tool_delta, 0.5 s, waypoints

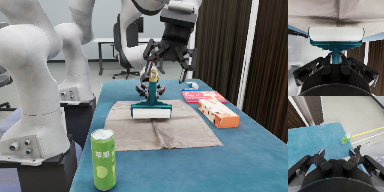R 55 146 607, -29 82 -49, -95 -18 25, 85. L 33 292 883, 4 20 -98, 100 3 5, 27. Camera 408, 0 31 95, 100 0 0

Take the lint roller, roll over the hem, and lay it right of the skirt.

L522515505497499503473
